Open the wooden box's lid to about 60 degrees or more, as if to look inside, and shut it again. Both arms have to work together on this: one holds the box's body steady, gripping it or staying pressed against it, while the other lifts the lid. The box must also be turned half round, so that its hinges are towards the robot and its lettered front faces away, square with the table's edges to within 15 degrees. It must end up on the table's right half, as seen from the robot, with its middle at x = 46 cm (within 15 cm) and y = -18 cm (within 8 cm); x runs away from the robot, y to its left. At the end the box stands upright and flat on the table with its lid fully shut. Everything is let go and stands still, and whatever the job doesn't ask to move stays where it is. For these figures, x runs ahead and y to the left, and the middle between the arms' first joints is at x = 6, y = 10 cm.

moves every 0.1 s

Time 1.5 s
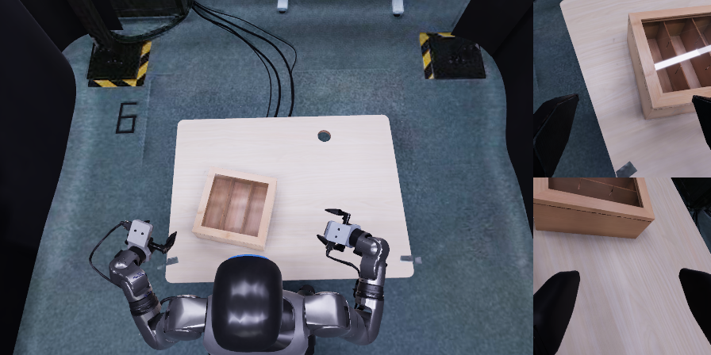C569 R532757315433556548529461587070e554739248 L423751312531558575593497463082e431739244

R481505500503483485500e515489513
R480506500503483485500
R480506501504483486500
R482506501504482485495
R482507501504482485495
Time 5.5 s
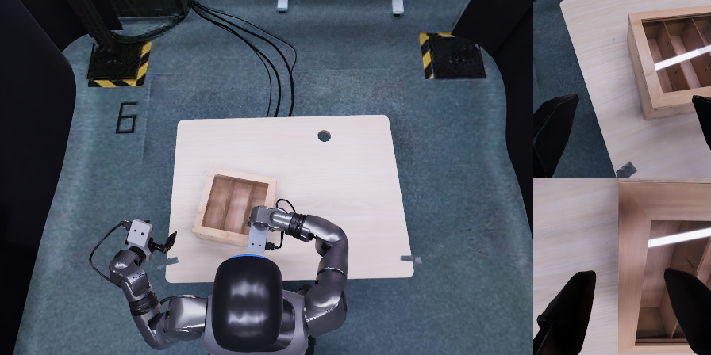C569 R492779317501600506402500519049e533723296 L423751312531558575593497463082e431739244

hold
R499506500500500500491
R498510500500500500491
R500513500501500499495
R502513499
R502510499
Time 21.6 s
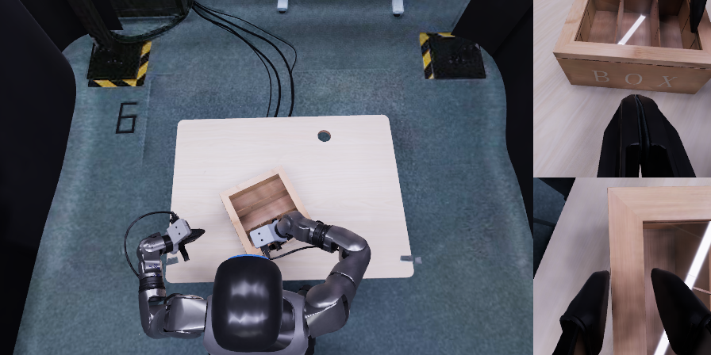C569 R492785305453586481459498591030e547725290 L449770313575551542550498414000e429739251

R500505488497496499500
R501505488497496499500
R501505488497496499500
R500504489497497499500
R501504489497497498500
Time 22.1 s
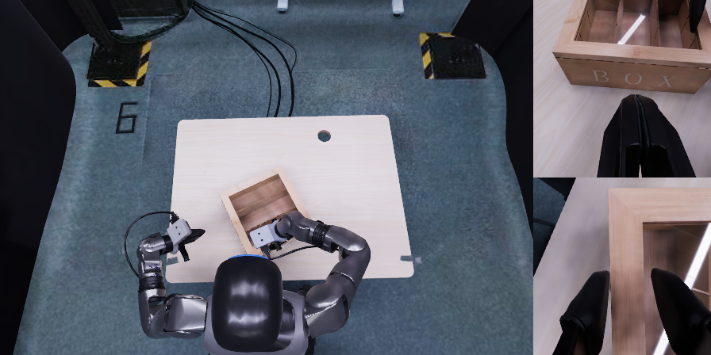C569 R492785305452586481459498591030e547725290 L450770313575551542550498413000e428739251

R501505489497497498500
R500504489497497499500
R500504489498497499500
R500504489498497499500
R501502491497497499500
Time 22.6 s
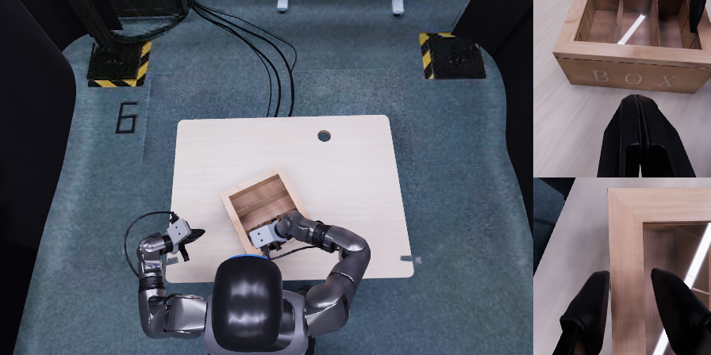C569 R492785305453586481459498591030e547725290 L450770313575552542550498413000e428739251

R501499492497497499500
R501499493497497499471
R501500493497497499471
R500500494498498499478
R500500494498498499478
R500500494498498499478
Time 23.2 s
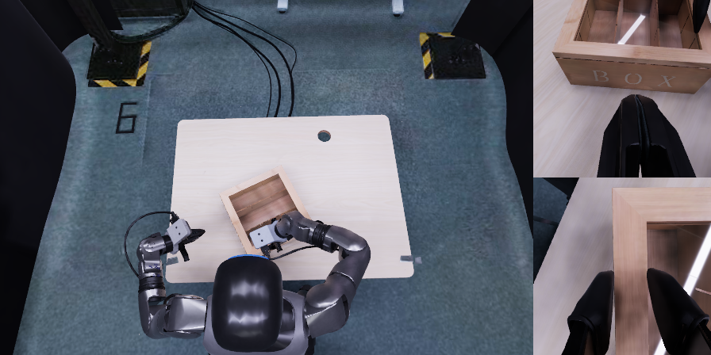C569 R492785304454586480458499591024e547725290 L450770313575552542550498413000e428739251

R498497496498500500490
R497495499498502500490
R496493500498508500490
R496493501499513500490
R496495503500519500490
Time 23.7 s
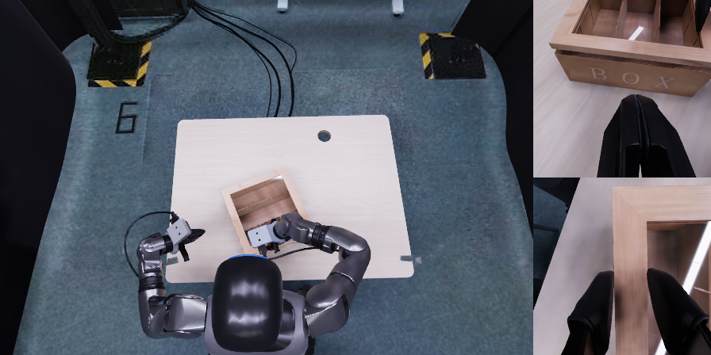C569 R491783304452586483467501594024e547725290 L450770313575552542550498413000e428739251

R498497505500522500490
R499498508500524500490
R500498509500524500490
R501498511501524500490
R501497512501524501490
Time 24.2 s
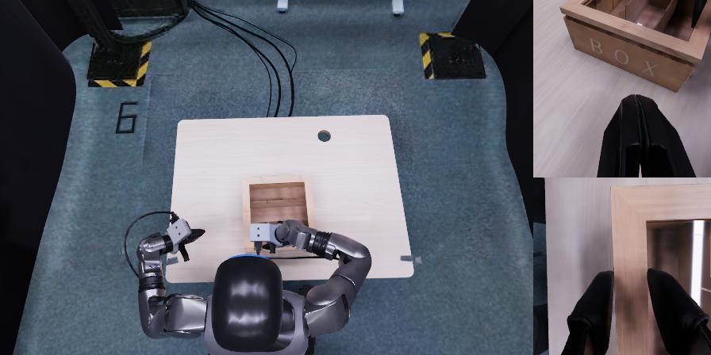C569 R491784306450587500502502600024e548729286 L450770313575552542550498413000e428739251

R502497513501524501490
R503496516501524501490
R505496517502524500490
R506497519502524500490e492516488
R508497520502524500490
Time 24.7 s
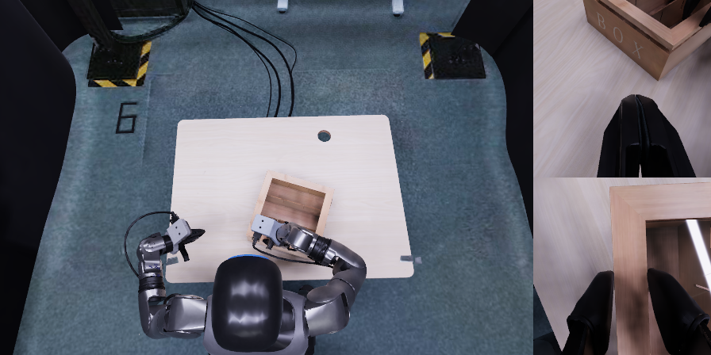C569 R493784311453587517537502593024e546734281 L450770313575552542550498413000e428739251

R511496523502524500490
R515497525502524499490
R517498525502525499490
R518498525502525499490
R519498525502524499490
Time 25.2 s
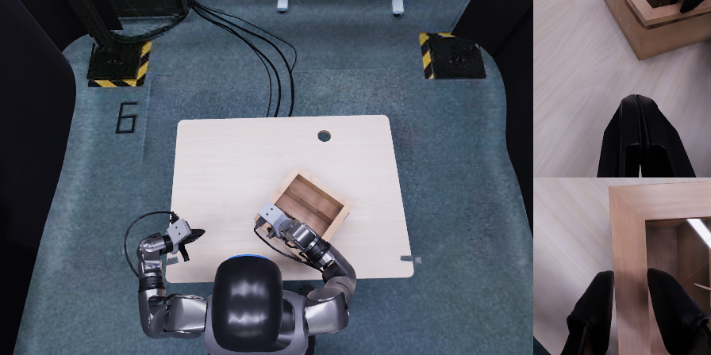C569 R498783320463587532568502574024e541739278 L450770313575552542550498413000e428739251

R522499525502524499490
R524499525502524499490
R526499526502525499490
R528499526502525499490
R530499526502524498490
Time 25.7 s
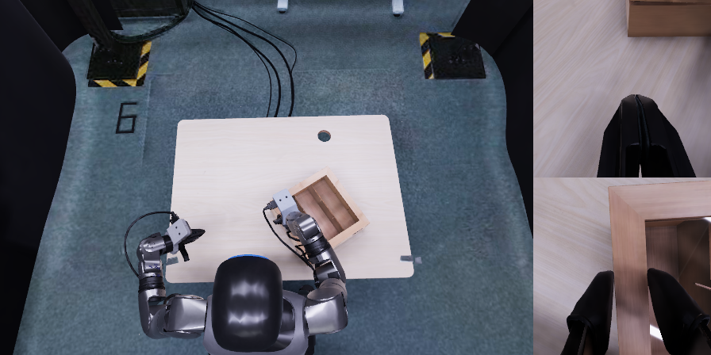C569 R508784330477588542589502545024e536741277 L450770313575552542550498413000e428739251

R532498527502524498490
R533498527502524498490
R535497527502525498490
R534497525502523498490
R534497524503521497490
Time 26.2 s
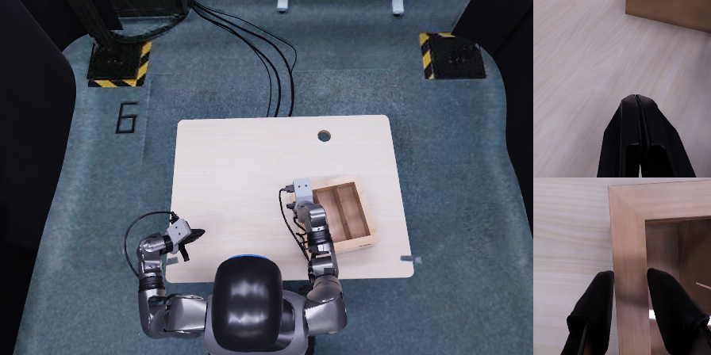C569 R521784339493588546599502511024e532740281 L450770313575552542550498413000e428739251

R529497520503517497490
R525497518503514497490
R518497514503510497490
R514496511503507497490
R508497509503503497490
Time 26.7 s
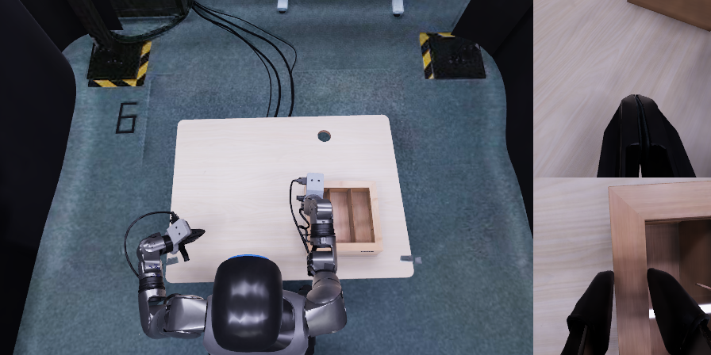C569 R529785343502589546600501493024e532738284 L450770313575552542550498413000e428739251

R505497507503501497490
R503498506503500497514
R503499506503500497514
R502494505503500497524
R501489503502499498515
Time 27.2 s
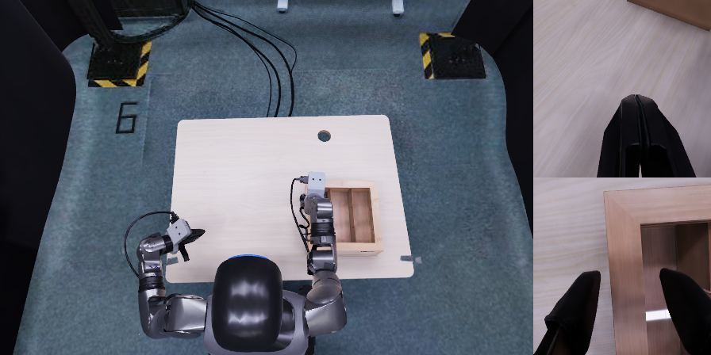C569 R531785344504588547600500491045e532738284 L450770313575552542550498413000e428739251

R500476502507498498508
R498466501512498498500
R497456500519498498500
R496452497521498499500e503512480
R497454495522498499500
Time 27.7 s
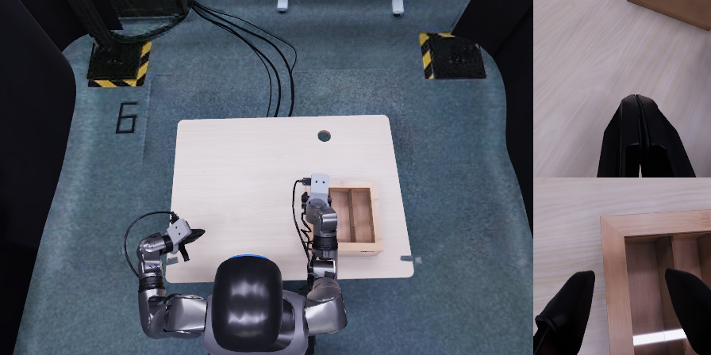C569 R532772342507578562600499490050e532742278 L450770313575552542550498413000e428739251

R494458493521498499500
R494472496514498499500
R492484500508497500500
R493494501503497500500
R494496501502498499500
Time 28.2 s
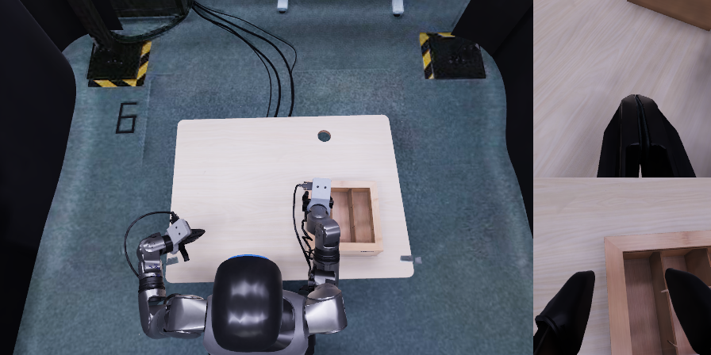C569 R532764340508569572600499490050e533744273 L450770313575552542550498413000e428739251

R495497501
R495497501
R496497501
R498498500
hold
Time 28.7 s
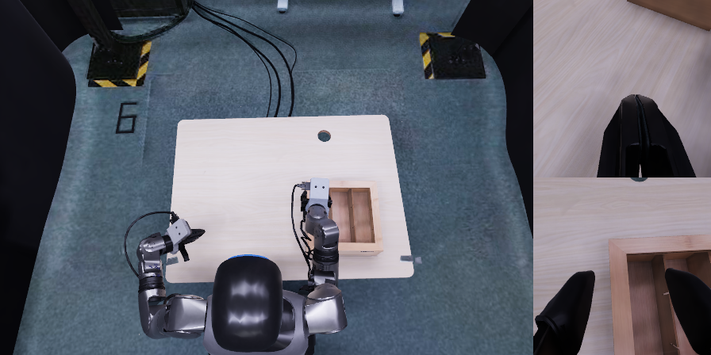C569 R531763341507568573600498492050e532744273 L450770313575552542550498413000e428739251

hold
hold
hold
hold
hold
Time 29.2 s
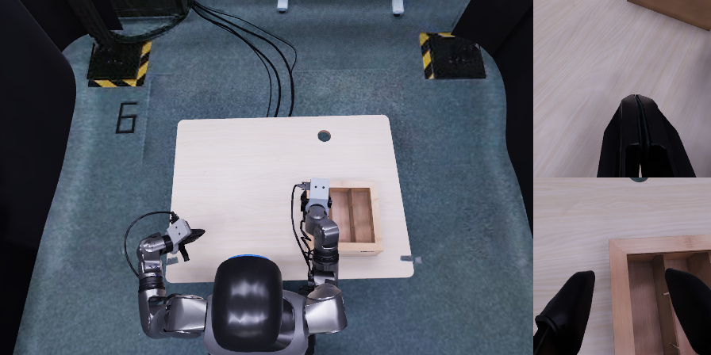C569 R531763341507568573600498492050e532744273 L450770313575552542550498413000e428739251

hold
hold
hold
hold
hold
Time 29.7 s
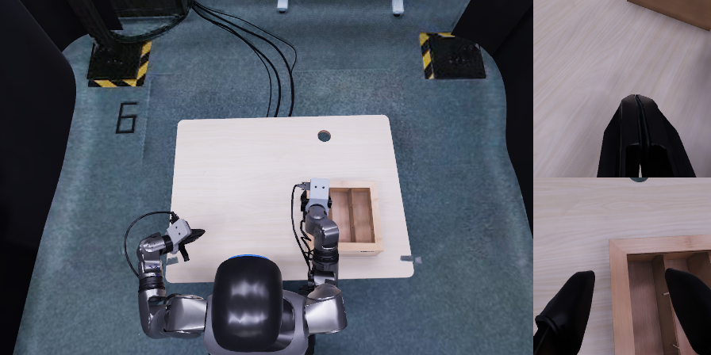C569 R531763340507568573600498492050e532744273 L450770313575552542550498413000e428739251

hold
hold
hold
hold
hold
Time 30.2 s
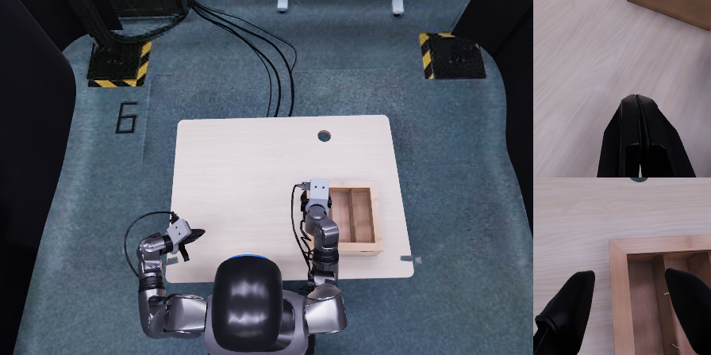C569 R531763340507568573600498492050e532744273 L450770313575552542550498413000e428739251

done
